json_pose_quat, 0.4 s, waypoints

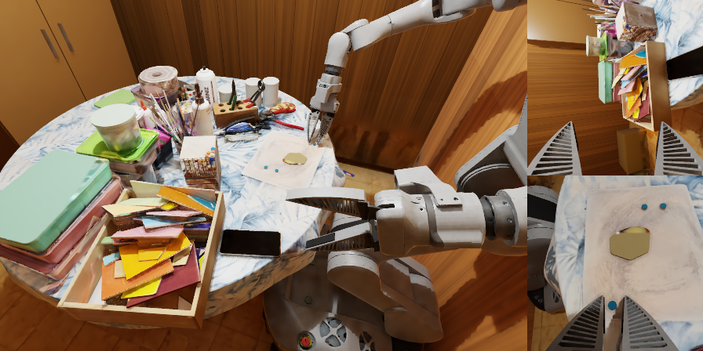R 362 -330 24, 11 41 -91, 97 -26 0, 27. L 367 255 289, 94 0 -33, -33 2 -94, 118. Camera 373 533 668, 15 -69 -70, -98 -21 0
{"right": {"position": [0.362, -0.330, 0.024], "rotation": [0.131, -0.774, -0.596, -0.171], "gripper": 0.027}, "left": {"position": [0.367, 0.255, 0.289], "rotation": [0.411, -0.571, 0.582, -0.407], "gripper": 0.118}}

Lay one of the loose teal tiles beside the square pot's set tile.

{"right": {"position": [0.360, -0.328, 0.023], "rotation": [0.132, -0.774, -0.596, -0.172]}}
